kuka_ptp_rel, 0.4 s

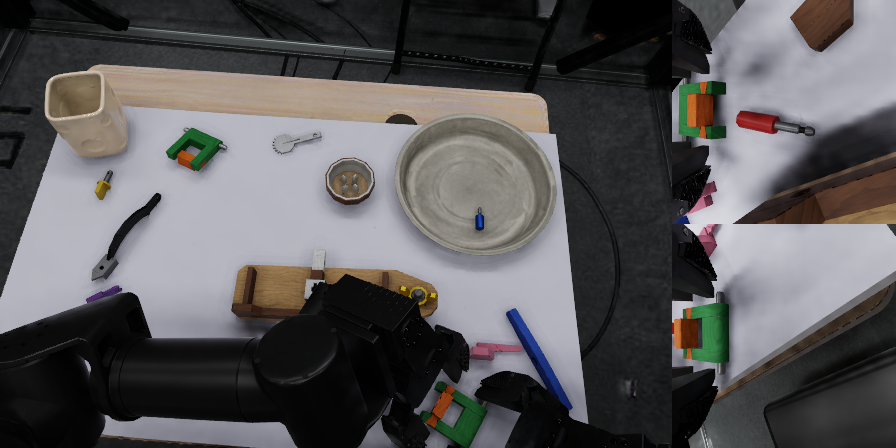R joints -61 -82 91 -152 108 -46 18, 220 -135 32, 24 44 -87, -88 48 0, 70. L joints -45 21 -77 -125 163 -62 74, 234 -109 34, -24 -43 -87, 87 -49 0, 71. Camera 155 21 759, 41 3 -91, 7 -100 0

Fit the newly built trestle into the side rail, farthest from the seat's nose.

R: GRIP(69.6)
L: PTP_REL {A1 0.16, A2 -0.16, A3 -0.12, A4 0.12, A5 -0.08, A6 -0.02, A7 -0.16}
L: GRIP(67.8)
